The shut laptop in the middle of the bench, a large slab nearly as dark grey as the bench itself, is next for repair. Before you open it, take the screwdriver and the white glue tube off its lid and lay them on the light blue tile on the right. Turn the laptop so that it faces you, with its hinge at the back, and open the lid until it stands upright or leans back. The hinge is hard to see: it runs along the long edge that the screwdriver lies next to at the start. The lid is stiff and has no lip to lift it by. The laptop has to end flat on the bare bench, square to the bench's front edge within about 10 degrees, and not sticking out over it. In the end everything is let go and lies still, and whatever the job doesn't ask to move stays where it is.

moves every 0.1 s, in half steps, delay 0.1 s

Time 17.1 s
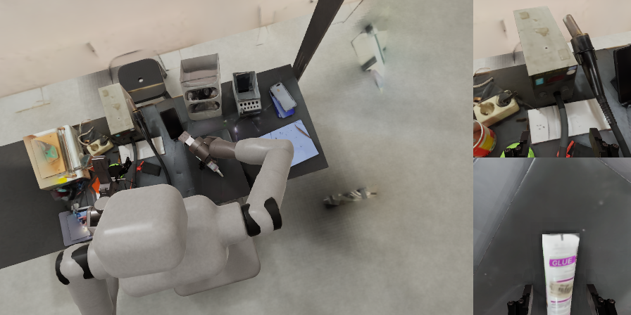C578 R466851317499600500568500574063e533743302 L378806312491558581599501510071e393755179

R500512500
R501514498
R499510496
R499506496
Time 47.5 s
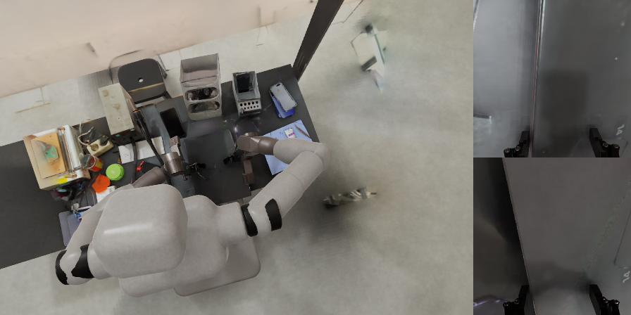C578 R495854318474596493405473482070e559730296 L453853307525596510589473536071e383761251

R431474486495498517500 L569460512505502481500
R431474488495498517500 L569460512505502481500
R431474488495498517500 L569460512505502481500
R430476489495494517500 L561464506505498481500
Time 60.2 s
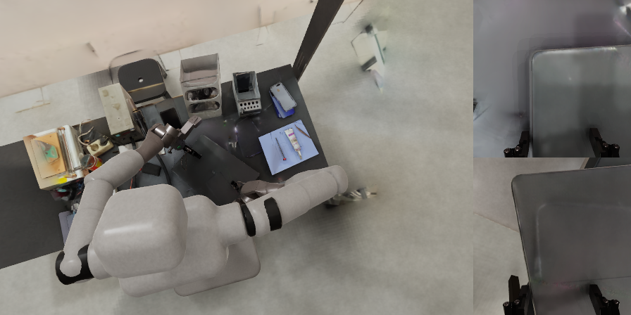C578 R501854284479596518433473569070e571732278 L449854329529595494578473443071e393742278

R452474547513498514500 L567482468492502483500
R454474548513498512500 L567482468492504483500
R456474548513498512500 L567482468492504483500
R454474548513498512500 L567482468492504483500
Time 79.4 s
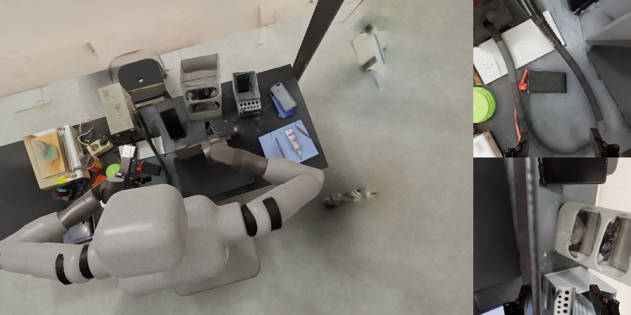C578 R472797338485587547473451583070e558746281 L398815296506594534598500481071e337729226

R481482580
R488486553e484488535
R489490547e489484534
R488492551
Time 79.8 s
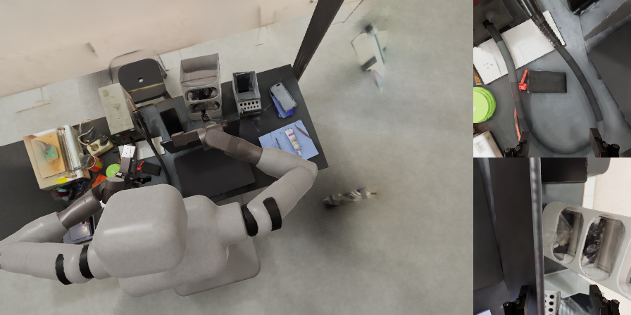C578 R469795349485587547474450583070e553746287 L398815296506594534598500481071e337729226

R488492553
R493492533
R494494529
R494494531e496484522
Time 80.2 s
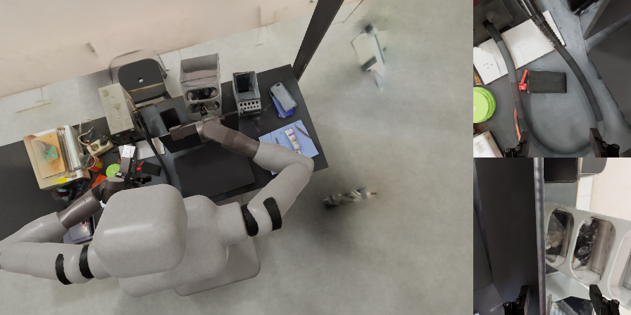C578 R467796355485587548473450582070e550745291 L398815296506594534598500481071e337729226

R494494531e498480524
R495494526
R496494522
R496494522
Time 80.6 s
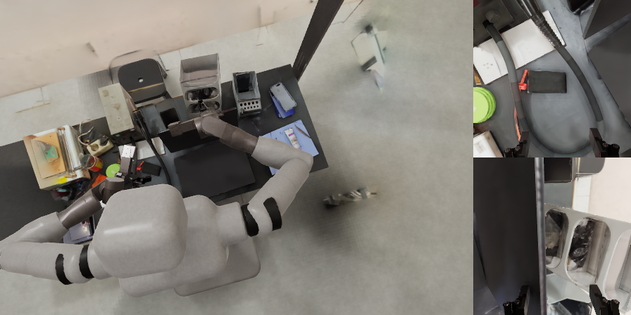C578 R466796359485587548474450582070e549743294 L398815296506594534598500481071e337729226

R496496522
R496496522e498486514
R497496518e500484516
R498494514
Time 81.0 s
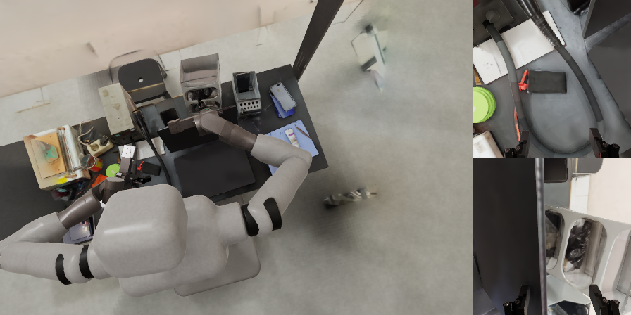C578 R465796361485586548474450582070e548742295 L398815296506594534598500481071e337729226

R499494510
R500494508
R500494508
R500494508
R500494508
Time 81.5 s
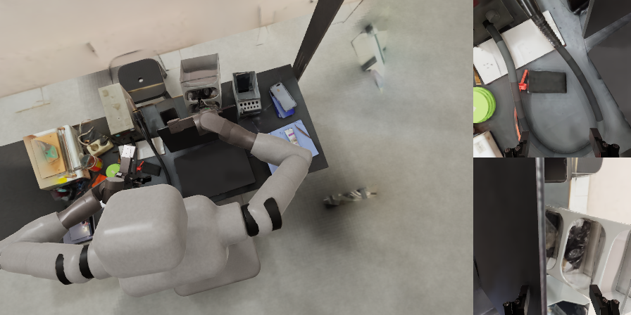C578 R465796362485586548474450582070e548741296 L398815296506594534598500481071e337729226

R501496504
hold
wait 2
R506484487
R510470472
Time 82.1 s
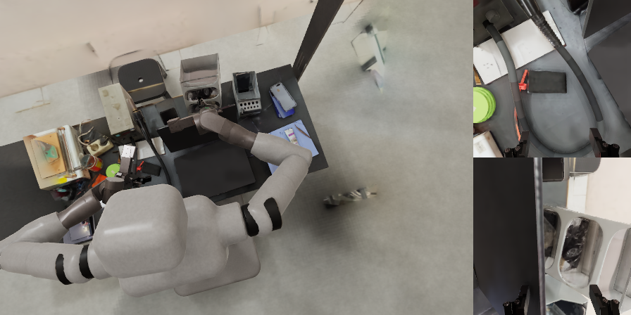C578 R465795362485586549474448582070e549741296 L398815296506594534598500481071e337729226

R518454457
R525442455
R542460460
R556484461e564458472
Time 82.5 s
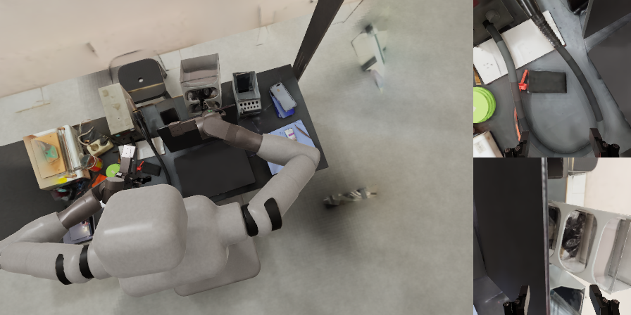C578 R469785356485585550474448581070e555736295 L398815296506594534598500481071e337729226

R563504457e566460464
R544508468
R535508472
R533508472
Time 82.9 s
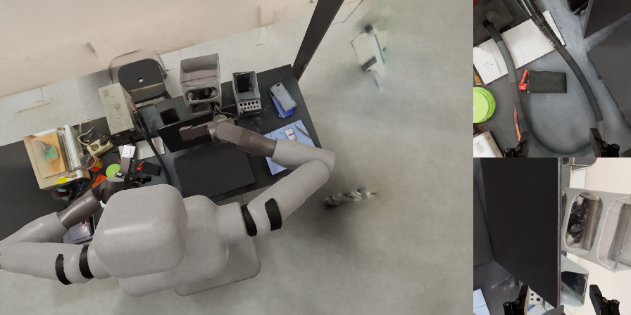C578 R479783351485585551474447581070e564730290 L398815296506594534598500481071e337729226

R534510474
R527510476
R523510477
R518508480
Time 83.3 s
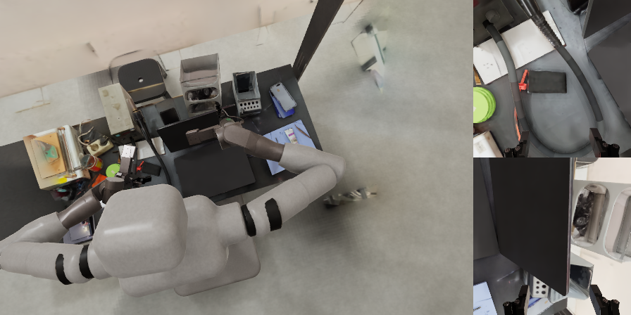C578 R485783348485585551474447581070e570727286 L398815296506594534598500481071e337729226

R513508481
R511508482
R510508484
R510508484
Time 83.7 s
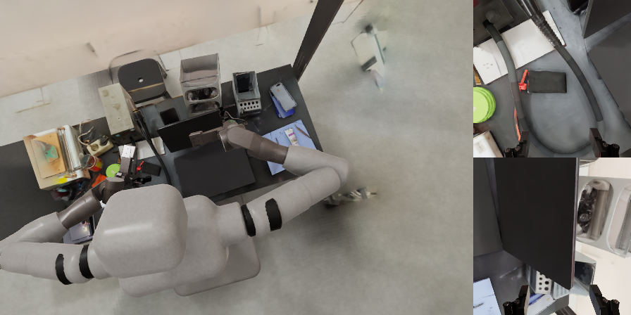C578 R487783346485585551474447581070e572725283 L398815296506594534598500481071e337729226

R510508484
R508508486
R503508488
R501508490
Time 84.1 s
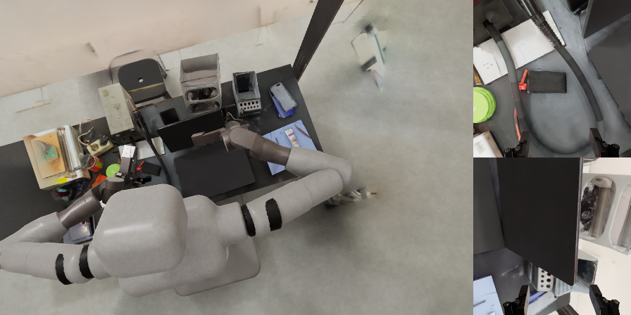C578 R489783346485585551474447581070e573723282 L398815296506594534598500481071e337729226

R499508489
R499508489
R499506489
R500506492
R499504496
hold
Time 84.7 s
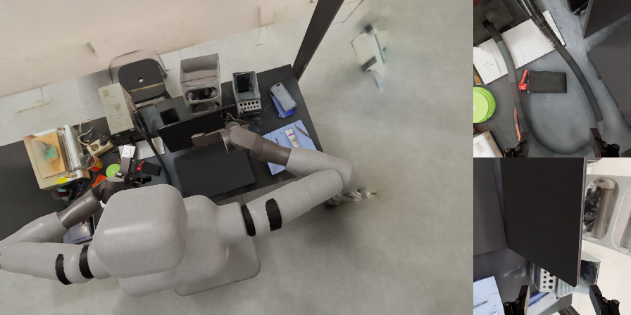C578 R489784345485586549474448582070e574723282 L398815296506594534598500481071e337729226

hold
hold
hold
hold
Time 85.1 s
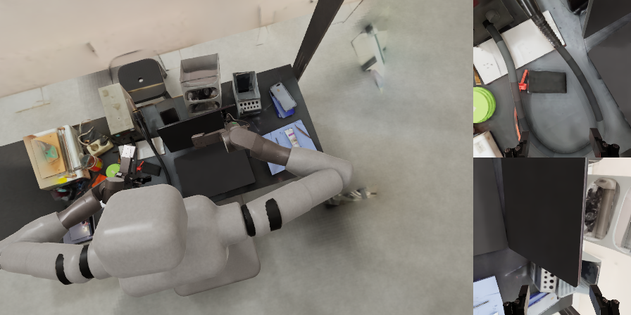C578 R489784344485586549474449582070e574723282 L398815296506594534598500481071e337729226

hold
hold
hold
hold
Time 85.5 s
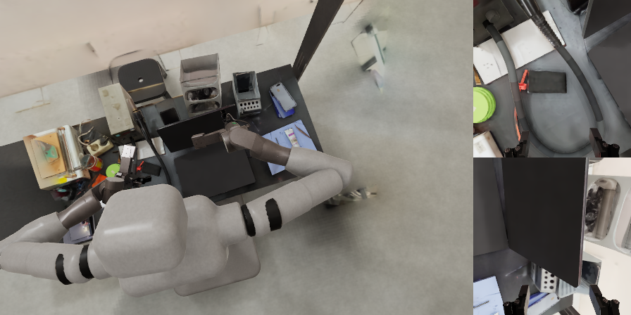C578 R489784344485586549474449582070e573724282 L398815296506594534598500481071e337729226

hold
hold
hold
hold
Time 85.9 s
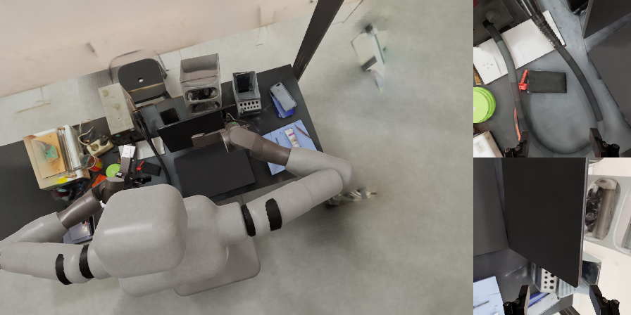C578 R489784344485586549474449582070e573724282 L398815296506594534598500481071e337729226

done
